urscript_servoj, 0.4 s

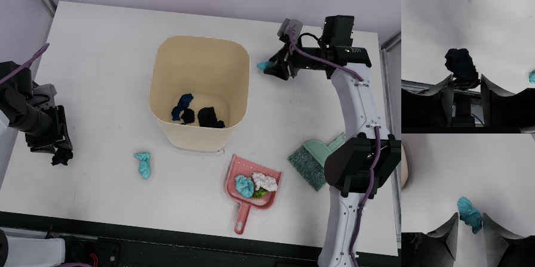R joints 3 154 143 -46 -53 -50, 590 -159 58, 29 81 -51, 94 -35 -2, 35. L joints 17 98 73 -62 1 -3, 268 387 79, 5 1 -100, 35 -94 1, 41. Camera 153 16 746, 28 2 -96, 11 -99 2
servoj([0.0504, 2.6962, 2.4978, -0.8102, -0.9189, -0.8692]) # right
rq_move(162) # right
servoj([0.3009, 1.7146, 1.2735, -1.0899, 0.0105, -0.0486]) # left
rq_move(146) # left

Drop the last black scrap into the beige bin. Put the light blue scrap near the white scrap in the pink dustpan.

servoj([0.0299, 2.6542, 2.5046, -0.8696, -0.9286, -0.9005]) # right
rq_move(177) # right
servoj([0.2974, 1.6763, 1.3053, -1.1928, 0.0069, -0.0431]) # left
rq_move(160) # left
